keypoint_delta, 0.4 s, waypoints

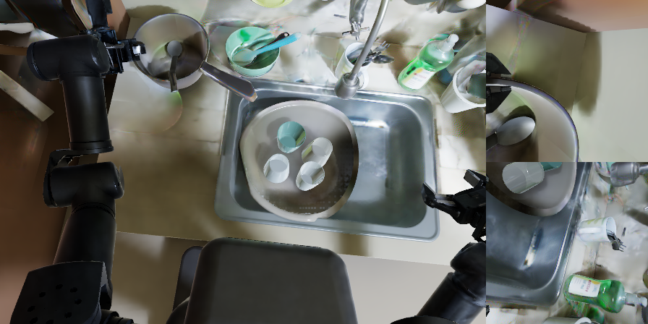R 487 734 170, -23 57 79, 96 0 28, 107. L -280 784 548, 22 77 60, 97 -24 -4, 7. Camera 985, 2 96 27, 100 -2 0

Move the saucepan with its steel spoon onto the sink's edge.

L500515502490501503504497502
